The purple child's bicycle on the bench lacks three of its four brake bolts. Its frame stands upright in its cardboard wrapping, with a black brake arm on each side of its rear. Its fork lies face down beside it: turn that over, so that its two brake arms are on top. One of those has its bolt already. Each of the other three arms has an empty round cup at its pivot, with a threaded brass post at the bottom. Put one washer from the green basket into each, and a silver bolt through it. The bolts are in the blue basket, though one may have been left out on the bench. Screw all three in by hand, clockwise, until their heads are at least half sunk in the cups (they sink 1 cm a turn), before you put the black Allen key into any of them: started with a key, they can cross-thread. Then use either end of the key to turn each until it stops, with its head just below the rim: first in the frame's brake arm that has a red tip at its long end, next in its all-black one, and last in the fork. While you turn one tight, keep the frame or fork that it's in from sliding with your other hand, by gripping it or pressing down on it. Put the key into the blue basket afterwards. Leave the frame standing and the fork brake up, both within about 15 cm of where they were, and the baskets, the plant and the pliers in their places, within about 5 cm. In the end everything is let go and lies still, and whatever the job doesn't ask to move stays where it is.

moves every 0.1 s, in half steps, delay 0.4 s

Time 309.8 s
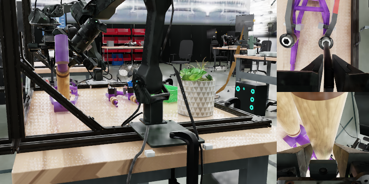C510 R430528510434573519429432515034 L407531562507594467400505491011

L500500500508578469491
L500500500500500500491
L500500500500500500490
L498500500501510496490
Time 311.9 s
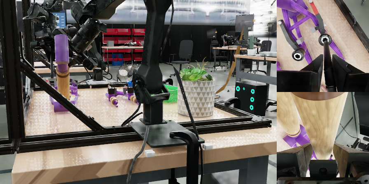C510 R430528510434573519429432515034 L406525565508594468404515523011

hold
hold
hold
hold
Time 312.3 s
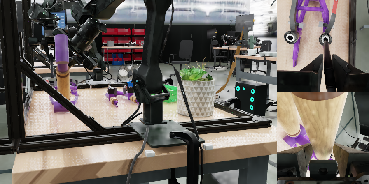C510 R430528510434573519429432515034 L407525565507594467403499475011

L527498504499484506490
L589498516495448519490
L636502532492420529490
L616506535493430525490
L553504519498466512490
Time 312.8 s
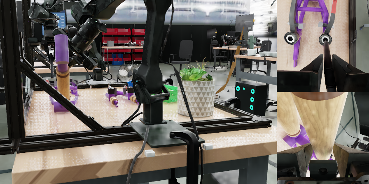C510 R430528510434573519429432515034 L407525565507594467403498474011

L509500505501494504490
hold
hold
hold
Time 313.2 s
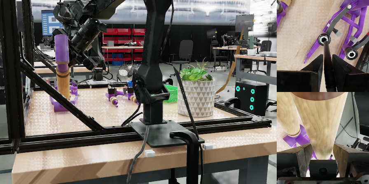C510 R430528510434573519429432515034 L429525570508594466425483436011

hold
L500504498499506496490
L504508497501512494490
L503510495501514494490
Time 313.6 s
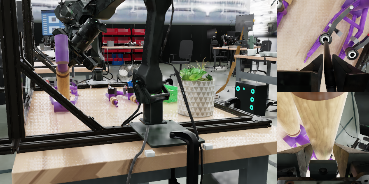C510 R430528510434573519429432515034 L429525571507594467426482435011

L501510496501514494490
L501510496501514494490
L502508498501508496490
L502506498
L501508496
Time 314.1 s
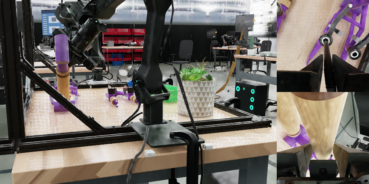C510 R430528510434573519429432515034 L429526570507594467420485441011

L501510496
L501510496
L502508498
L501510496
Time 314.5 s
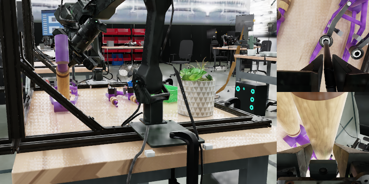C510 R430528510434573519429432515034 L429528569508594467417487446011

L502506498
hold
hold
hold
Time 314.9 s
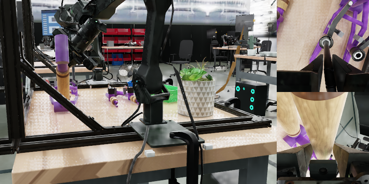C510 R430528510434573519429432515034 L429530569508594467417487445011

hold
L500502500504544483490
L500504500510586466490
L500502498510608456490
L500502500510608456490
L500502500510608458490
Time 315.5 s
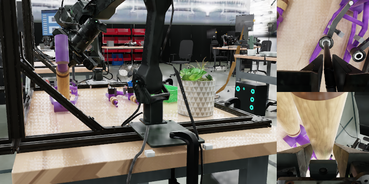C510 R430528510434573519429432515034 L429530568508594467415489448011

L502502498510608458490
L502502498510608458490
L500502500510608456490
L500502500510608456490
